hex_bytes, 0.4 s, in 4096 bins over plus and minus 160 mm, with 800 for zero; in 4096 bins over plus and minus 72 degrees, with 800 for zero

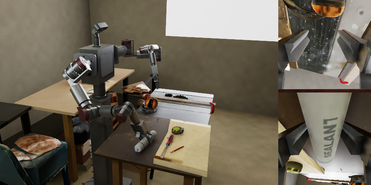R 48 867 1430, 31 88 36, -86 9 51, 49. L 167 707 2067, 19 96 -22, 19 18 96, 49. Camera 901, 0 34 94, 100 0 0

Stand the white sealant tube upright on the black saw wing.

49E8697D58797D25F6EC8800800800800800800666
